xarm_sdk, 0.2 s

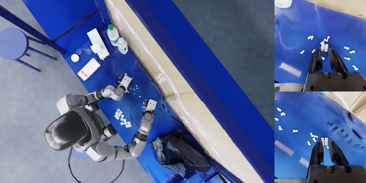R 342 -127 14, 43 30 -85, 57 -82 0, 16. L 314 89 18, 57 27 -77, 40 -92 -2, 17. Camera 294 -46 1003, 3 4 -100, 81 -59 0
right.set_servo_cartesian([341.7, -126.6, 14.5, -179.9, -31.4, 35.0])
right.set_gripper_position(166)
left.set_servo_cartesian([314.1, 89.2, 18.0, -178.2, -39.2, 22.3])
left.set_gripper_position(183)

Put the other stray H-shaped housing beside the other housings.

right.set_servo_cartesian([345.2, -124.3, 29.6, -179.5, -32.8, 34.7])
right.set_gripper_position(72)
left.set_servo_cartesian([316.3, 86.9, 29.4, -179.5, -39.5, 23.1])
left.set_gripper_position(68)
